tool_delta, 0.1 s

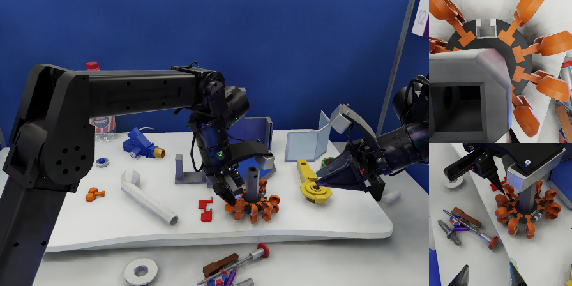R 186 326 476, -80 57 21, 35 15 92, 29. L 28 422 546, 24 97 8, 31 1 -95, 26. Camera 465, 0 48 88, 100 0 0

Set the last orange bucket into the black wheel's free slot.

R516495519508496518501 L490493469501498502501
